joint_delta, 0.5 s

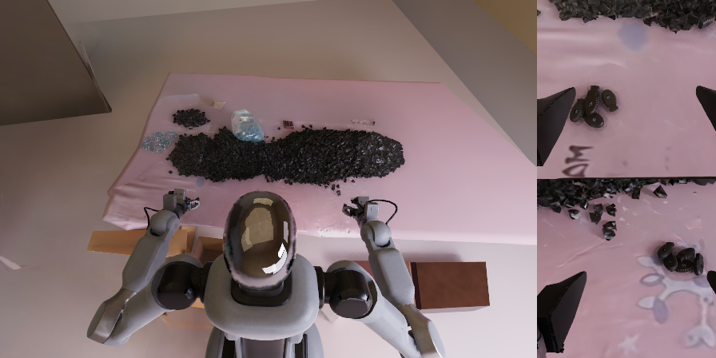R joints -84 45 40 115 52 -40 12, 477 -382 97, 76 2 -65, 2 -100 -1, 90. L joints 82 -44 -38 -117 -52 41 -14, 478 379 99, 77 -2 -64, -2 -100 0, 91. Camera -196 -27 1273, 56 3 -83, 5 -100 0

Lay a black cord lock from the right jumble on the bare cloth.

R522431471456576512523500 L468567530547422498475499
